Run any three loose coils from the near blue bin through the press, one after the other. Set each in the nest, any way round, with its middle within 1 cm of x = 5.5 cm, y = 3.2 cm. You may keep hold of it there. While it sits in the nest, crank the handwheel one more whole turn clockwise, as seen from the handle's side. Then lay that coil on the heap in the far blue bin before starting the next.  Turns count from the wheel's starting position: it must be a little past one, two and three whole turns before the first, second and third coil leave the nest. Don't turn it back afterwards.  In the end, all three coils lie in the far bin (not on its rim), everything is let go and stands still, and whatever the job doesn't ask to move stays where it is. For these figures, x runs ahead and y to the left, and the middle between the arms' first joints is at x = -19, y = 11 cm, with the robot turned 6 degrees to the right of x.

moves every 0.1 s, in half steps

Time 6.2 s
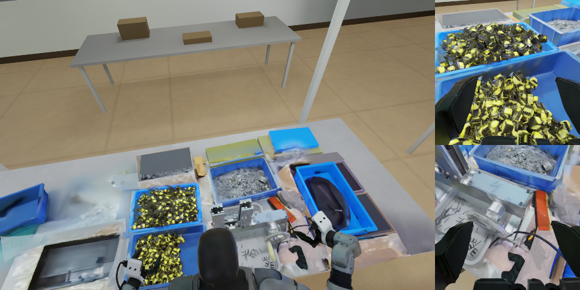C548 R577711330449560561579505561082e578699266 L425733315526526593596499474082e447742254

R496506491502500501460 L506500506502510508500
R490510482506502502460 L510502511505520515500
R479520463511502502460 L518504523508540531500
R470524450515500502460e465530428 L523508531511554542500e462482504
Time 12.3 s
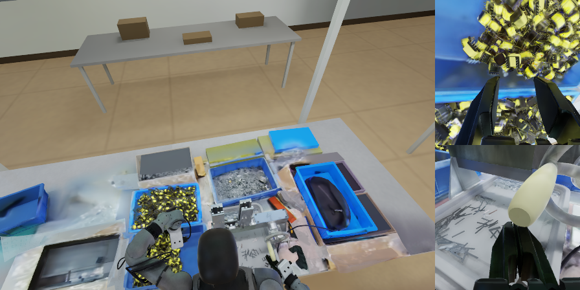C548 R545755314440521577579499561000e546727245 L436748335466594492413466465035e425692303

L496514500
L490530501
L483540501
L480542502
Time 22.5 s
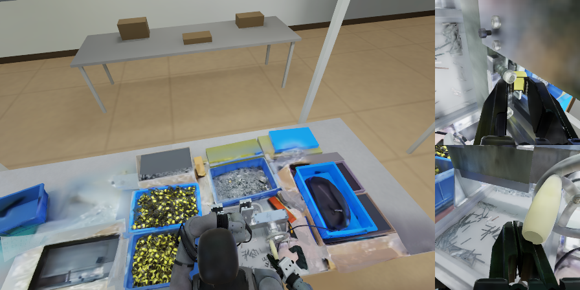C548 R546745313441525577579501561000e548720241 L507734346488580559486440579018e477681320

R535416515511498502500 L499506497
R559436519509502501500 L499506497
R573450520510504499500 L499506497
R585486516503506502500 L499506497
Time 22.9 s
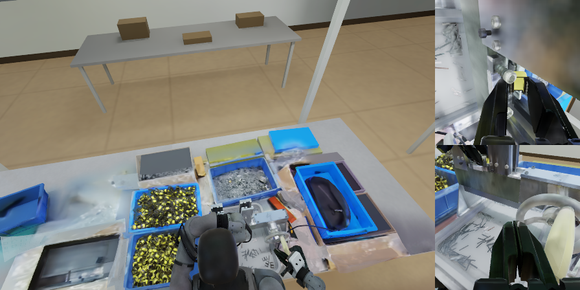C548 R553736316438521575577500564000e556717243 L507734346488580559486440578018e477681320

R594502517503510499500 L499506497
R581530511500506500500 L499506497
R576548508498508499500 L499506497
R559566504498508499500 L499506497
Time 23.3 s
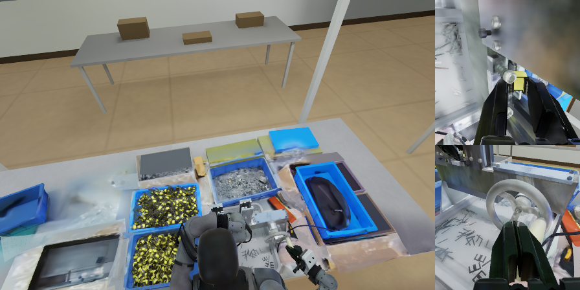C548 R566740319439518577578499562000e561722250 L507734346488580559486440578018e477681320

R540578500497504498500 L499506497
R513584494495504497500e502528527 L499506497
R498588489494504498500e495522518 L499506497
R474578486494502498500 L499506497
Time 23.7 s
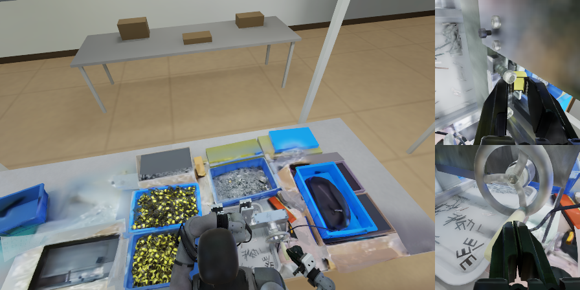C548 R568753319441519578579499561000e561727254 L507734346488580559486440578018e477681320

R458570488 L499506497
R437550484 L499506497
R424536482 L499506497
R417506485 L499506497
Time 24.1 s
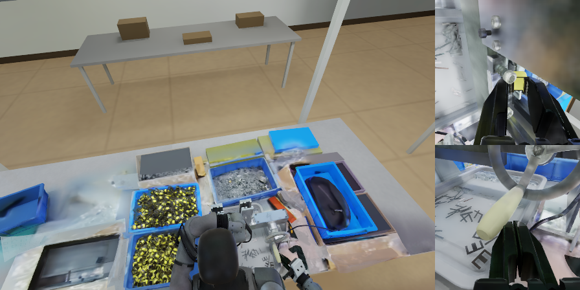C548 R558761316443520580581500558000e555730252 L507734346488580559486440578018e477681320

R414488486501492498500 L499506497
R423464491503494499500 L499506497
R429448493503494499500e482460458 L499506497
R451428499504496500500e496452462 L499506497
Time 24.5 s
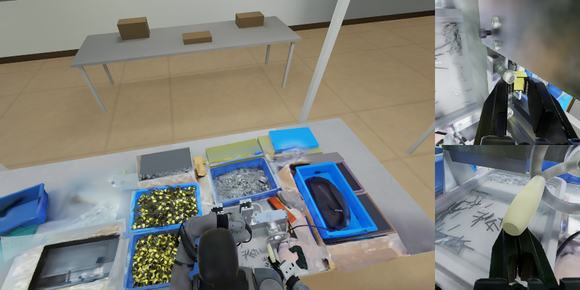C548 R547757313443524578581501559000e550725244 L507734346488580559486440578018e477681320

R462416504506494502500 L499506497
R477438509508496503500 L499506497
R486460510511496502500 L499506497
R495482508509498501500 L499506497
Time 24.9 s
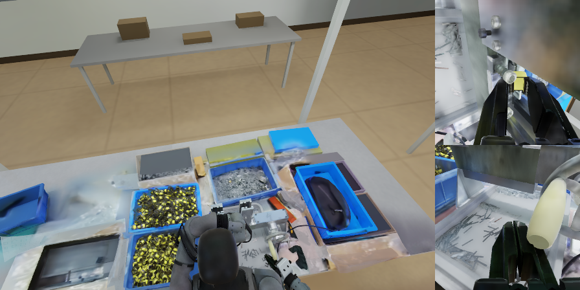C548 R543749313440523577579501561000e550719241 L507734346488580559486440578018e477681320

R498488506 L499506497
R500490504 L499506497
R501490506 L499506497
R501490506 L499506497
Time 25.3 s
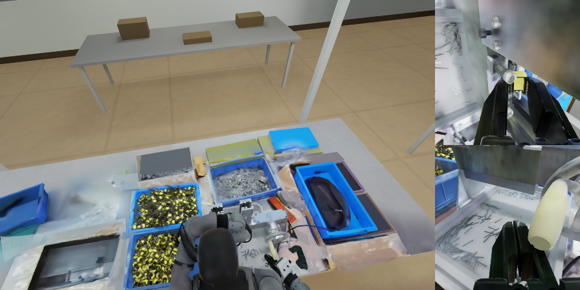C548 R543748313440522577579500562000e550719241 L507734346488580559486440578018e477681320

R501492506 L499506497
R501496503 L499506497
L499506497
L499506497
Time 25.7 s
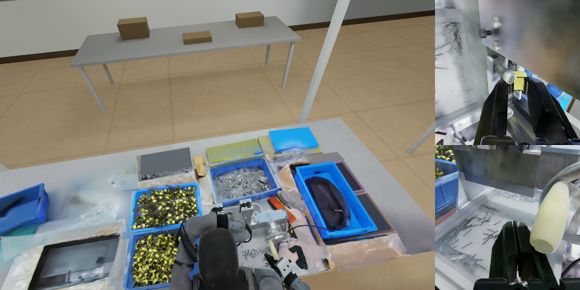C548 R543748314440521577579499562000e550719241 L507734346488580559485440578018e477680319

L499506497
L499506497
L500496496
L502486494
L501466487
L504450483496500500500
L506456461481502497500
